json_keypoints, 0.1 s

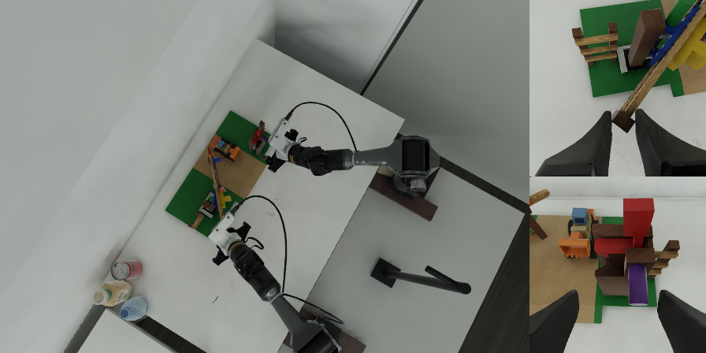R 435 -151 116, 69 -2 -73, -2 -100 0, 68. L 414 156 139, 50 -13 -86, -19 -98 4, 20. Camera 291 131 1440, 8 -14 -99, -86 -50 0
{"right": {"points": [352.8, -149.1, 203.4, 436.2, -107.3, 116.1, 434.3, -195.0, 116.3]}, "left": {"points": [353.9, 171.7, 241.7, 409.9, 136.8, 139.5, 417.4, 175.7, 138.0]}}

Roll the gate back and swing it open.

{"right": {"points": [352.9, -149.3, 203.5, 436.1, -107.3, 116.1, 434.4, -195.0, 116.3]}, "left": {"points": [351.7, 168.9, 237.9, 407.5, 137.8, 134.6, 415.8, 174.4, 134.8]}}
